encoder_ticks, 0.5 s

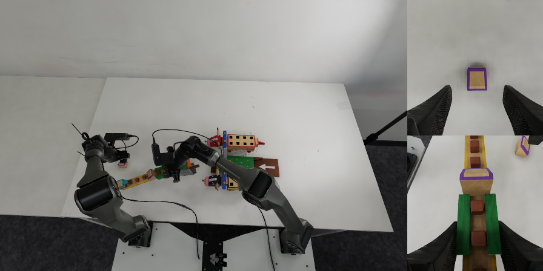R joints 57 130 -119 25 62 -58, 224 210 128, -11 51 -85, 95 29 5, 42. L joints 30 95 -59 -8 51 33, 288 440 75, 16 0 -99, 3 -100 0, 60. Camera -81 34 996, 48 3 -88, 4 -100 -1
2702,3526,691,2327,2753,1391,42,2392,3132,1382,1955,2625,2427,60

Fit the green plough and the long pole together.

2718,3572,679,2346,2760,1387,0,2393,3132,1382,1963,2634,2426,60
